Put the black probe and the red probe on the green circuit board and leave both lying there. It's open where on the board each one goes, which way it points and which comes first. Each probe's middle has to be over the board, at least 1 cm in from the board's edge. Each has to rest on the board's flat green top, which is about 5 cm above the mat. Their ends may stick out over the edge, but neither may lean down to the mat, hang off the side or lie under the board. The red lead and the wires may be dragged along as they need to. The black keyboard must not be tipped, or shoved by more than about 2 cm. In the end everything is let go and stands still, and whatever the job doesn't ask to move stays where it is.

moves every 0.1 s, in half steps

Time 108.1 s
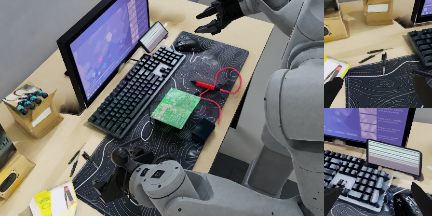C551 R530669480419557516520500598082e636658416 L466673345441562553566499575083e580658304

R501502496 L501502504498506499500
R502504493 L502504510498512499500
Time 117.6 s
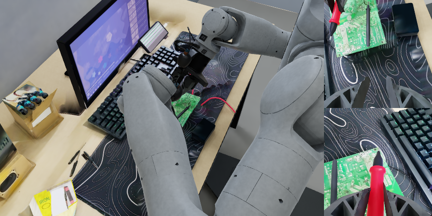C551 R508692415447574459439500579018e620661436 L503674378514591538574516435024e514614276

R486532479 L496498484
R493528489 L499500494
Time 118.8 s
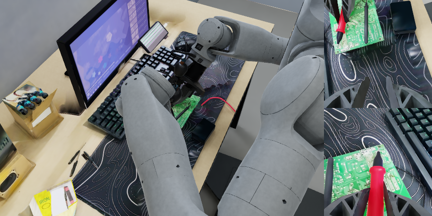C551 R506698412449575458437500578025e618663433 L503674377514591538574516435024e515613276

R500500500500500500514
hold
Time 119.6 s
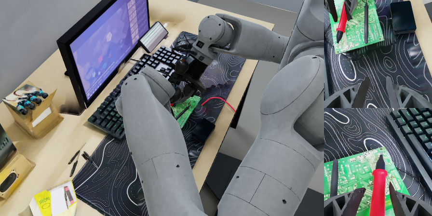C551 R507694413449575457437501577033e618662434 L503674377514591538574516435024e515613276

R514436530
R523430560
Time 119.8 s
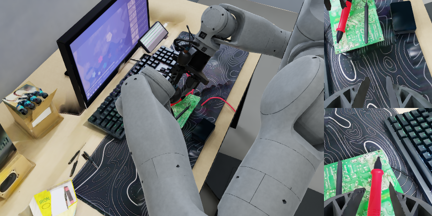C551 R510688416449575457436502577033e619661438 L503674377514591538574516435024e515613276

R535434582
R534444588
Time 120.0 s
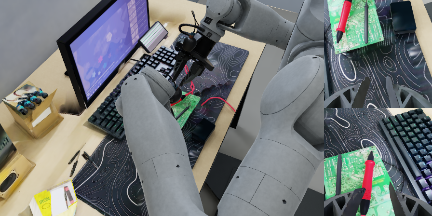C551 R513681425449574457436501577033e621658443 L503674377514591538574516435024e515613276

R530454579e532462564
R522470556e529462559
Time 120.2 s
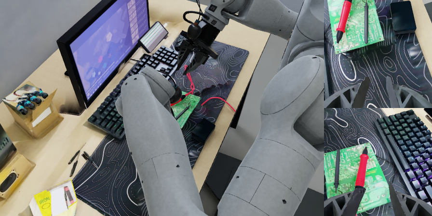C551 R516677431448574457436501577033e623655449 L503674377514591538574516435024e515613276

R516484541
R508494517
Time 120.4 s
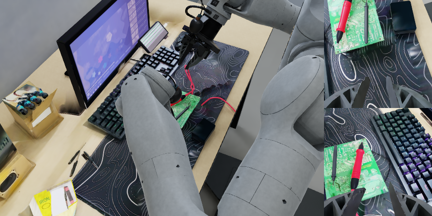C551 R517675435448574458437500578033e625653452 L503674377514591538574516435024e515613276

R501498506
Re506494507
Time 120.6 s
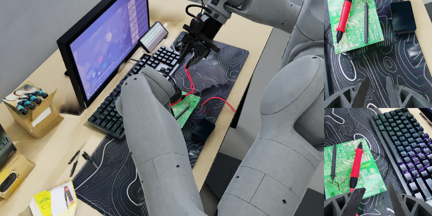C551 R517675435448574458437500578033e625653452 L503674377514591538574516435024e515613276

Re506494507
hold
